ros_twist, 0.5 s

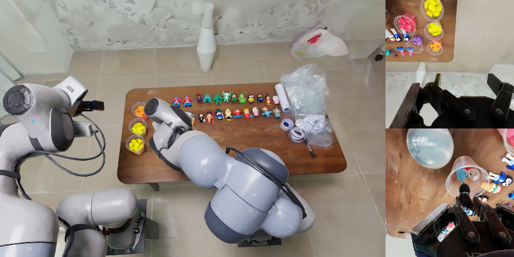R 376 -19 135, 18 -40 -90, 89 45 -2, 30. L 353 362 394, 50 -2 -87, 0 100 -2, 88. Camera -117 -1 1090, 46 -3 -89, -6 -100 0

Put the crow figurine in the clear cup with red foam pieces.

right_twist: {linear: {x: -0.002, y: 0.003, z: -0.076}, angular: {x: 0.00, y: 0.00, z: 0.00}}
right_gripper: {position: 0.000}
left_twist: {linear: {x: 0.000, y: 0.000, z: 0.000}, angular: {x: 0.00, y: 0.00, z: 0.00}}
left_gripper: {position: 0.088}
